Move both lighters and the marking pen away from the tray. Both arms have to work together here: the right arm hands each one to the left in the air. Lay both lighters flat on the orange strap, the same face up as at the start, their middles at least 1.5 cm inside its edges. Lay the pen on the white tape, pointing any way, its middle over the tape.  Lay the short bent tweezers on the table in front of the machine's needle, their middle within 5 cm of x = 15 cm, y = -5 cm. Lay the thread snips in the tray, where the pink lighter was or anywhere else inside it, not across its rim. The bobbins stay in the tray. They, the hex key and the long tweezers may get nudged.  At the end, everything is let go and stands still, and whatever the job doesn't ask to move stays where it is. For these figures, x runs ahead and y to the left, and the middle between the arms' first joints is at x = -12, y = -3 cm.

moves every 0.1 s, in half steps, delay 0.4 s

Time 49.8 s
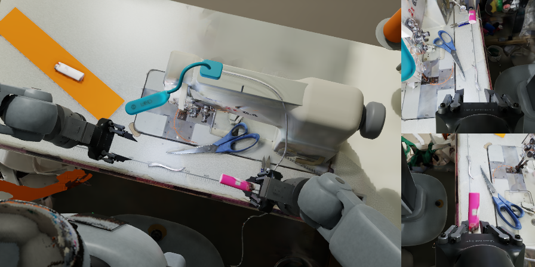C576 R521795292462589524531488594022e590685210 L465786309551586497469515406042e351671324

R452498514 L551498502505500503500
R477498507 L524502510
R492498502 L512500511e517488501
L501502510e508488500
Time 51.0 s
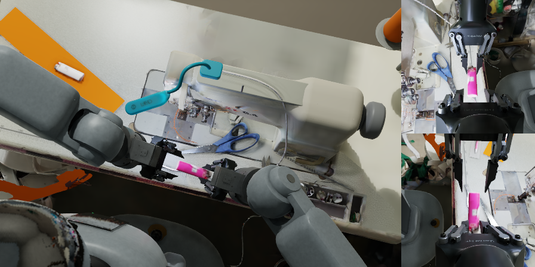C576 R499794300457586528533486593022e581724205 L487784302546589498467515407042e383669339

L511518501
L521536500
L523542500e563496509
L519536501e564484504
L508518506501500502460
L501506504501498502460
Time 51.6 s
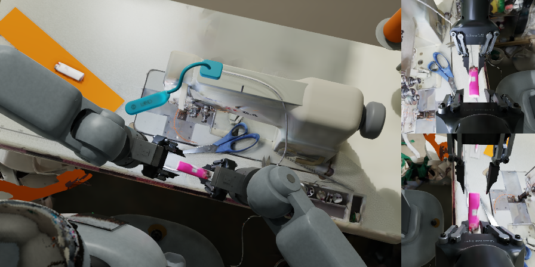C576 R499794300457586528533486593022e581724205 L489788303546589498467515407042e387669340

L500500500500500500470
L500500500500500500479
L499500498500500500479
L499500498500500500479
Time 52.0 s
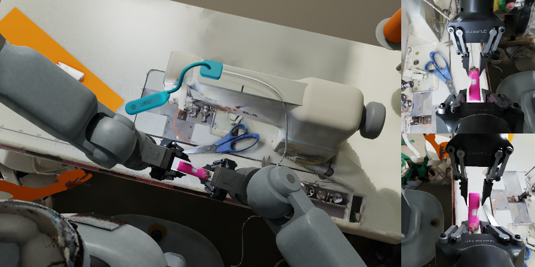C576 R499794300457586528533486593022e581724205 L491792303545589498468515407022e394669341

L500500500
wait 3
R500500500501500502514 L500500500
R500500500501500502509
R500500500500500500506
L501500498
hold
hold
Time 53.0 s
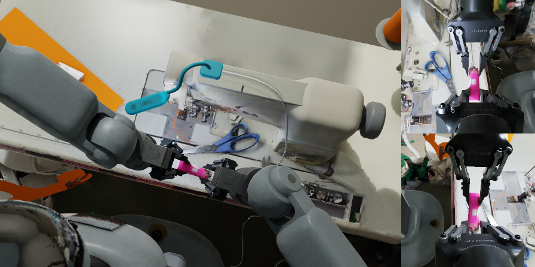C576 R499794300457586528533486593030e581724205 L491792303545589499468515407022e394669341

R516482491 L472498504499500496490
R534464482 L443498510498500494490
R549476482500524500500 L399502517496502493490
R549494484499546502500 L382500516495504489490e365470458
R544512471495554506500 L370506534495500491490e358472443
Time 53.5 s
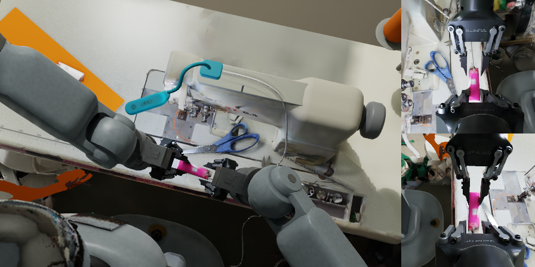C576 R500793299456585528533487593030e582720203 L490792304547588499468516407022e389668339

R542518473495556506500 L379506544493500492490
R540520472493560506500e450508413 L393510569490510493490
R539518476494560508500e460494433 L400516594488520495490
R539518478496558507500 L412522626491522496490e468510482
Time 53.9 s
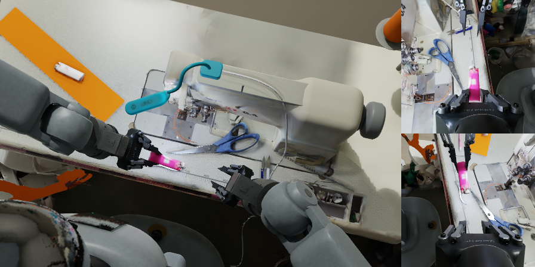C576 R510790297463584540557487581030e583708193 L468792309553584495467516407022e368664333

R543520477496560507500 L418524632491522496490e493526504
R539518476496560507500e454510449 L425524636493520496490
R539518478496558507500e449522452 L425524636493520496490
R530518483496556507500 L429524629491520496490
